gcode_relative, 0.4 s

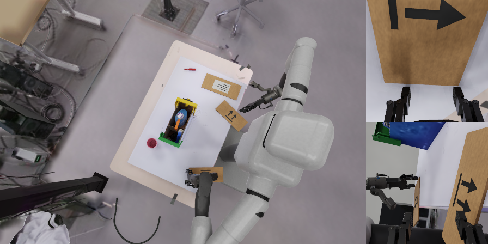R 93 -234 66, 60 78 -14, 14 -28 -95, 56. L 239 279 17, 23 13 -97, -49 87 0, 55. Camera 313 192 1240, 8 -17 -98, -91 -42 0

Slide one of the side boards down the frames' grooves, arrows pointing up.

T1 G91 G1 X-32.4 Y-2.8 Z-1.1 A1.6 B14.8 C-13.5 S56.1
T2 G91 G1 X-1.2 Y-0.1 Z-0.1 A0.0 B0.2 C0.0 S55.8
